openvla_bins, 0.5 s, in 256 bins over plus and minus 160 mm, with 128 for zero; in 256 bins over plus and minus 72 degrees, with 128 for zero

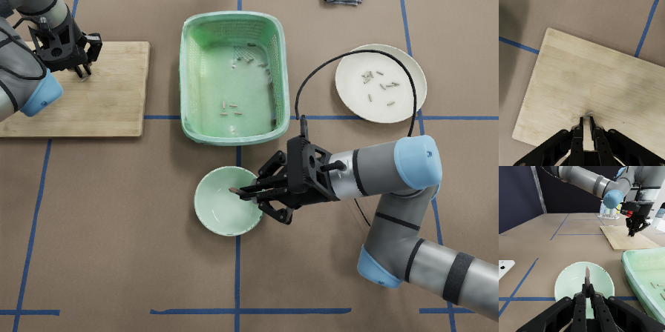R -3 51 746, -82 19 53, 1 -94 35, 11. L -364 -211 893, -2 35 94, -94 31 -13, 16. Camera 796, 1 -35 -94

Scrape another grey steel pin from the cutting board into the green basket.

128 128 128 128 128 128 0 129 127 120 128 127 126 0
